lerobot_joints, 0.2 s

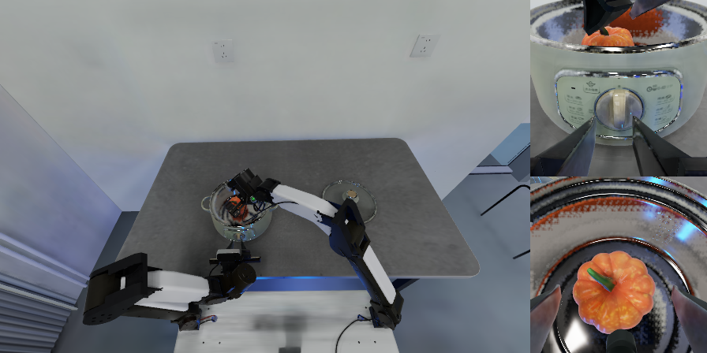R joints 53 130 116 -36 1 0, 380 164 124, 39 49 -78, 77 -63 -1, 87. L joints -70 70 8 24 -66 -36, 221 164 88, 96 2 -29, 2 -100 -1, 27. Camera -124 41 838, 66 2 -75, -1 -100 -3
{"right_j1.pos": 53.1, "right_j2.pos": 130.4, "right_j3.pos": 116.5, "right_j4.pos": -36.0, "right_j5.pos": 1.2, "right_j6.pos": 0.5, "right_grip.pos": 100, "left_j1.pos": -70.0, "left_j2.pos": 69.6, "left_j3.pos": 7.7, "left_j4.pos": 23.5, "left_j5.pos": -65.8, "left_j6.pos": -35.5, "left_grip.pos": 31}

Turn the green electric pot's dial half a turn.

{"right_j1.pos": 53.2, "right_j2.pos": 120.6, "right_j3.pos": 105.0, "right_j4.pos": -31.2, "right_j5.pos": 1.1, "right_j6.pos": 0.2, "right_grip.pos": 100, "left_j1.pos": -67.7, "left_j2.pos": 71.8, "left_j3.pos": 6.6, "left_j4.pos": 31.6, "left_j5.pos": -62.7, "left_j6.pos": -30.7, "left_grip.pos": 26}
